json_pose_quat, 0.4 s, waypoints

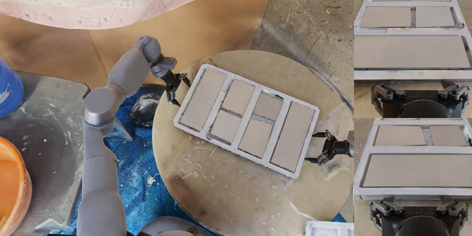R 602 -271 81, 1 58 -81, 100 -1 0, 102. L 605 269 75, -2 -58 -81, -100 2 1, 102. Camera 73 68 1261, 33 15 -93, 42 -91 0
{"right": {"position": [0.602, -0.271, 0.081], "rotation": [0.216, -0.676, -0.670, -0.218], "gripper": 0.102}, "left": {"position": [0.605, 0.269, 0.075], "rotation": [0.220, 0.669, -0.678, 0.211], "gripper": 0.102}}

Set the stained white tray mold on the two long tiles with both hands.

{"right": {"position": [0.604, -0.261, 0.080], "rotation": [0.227, -0.667, -0.670, -0.233]}, "left": {"position": [0.610, 0.260, 0.077], "rotation": [0.230, 0.663, -0.674, 0.229]}}
